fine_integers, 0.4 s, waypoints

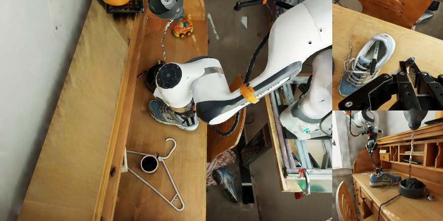R 509 72 250, -22 -16 -96, -26 96 -10, 8. Camera 574 453 1052, 3 -44 -90, -100 -3 -2
50852,7181,25011,3586,-28672,1901,788

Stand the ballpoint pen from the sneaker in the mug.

57376,14529,23788,11648,-26728,5324,0
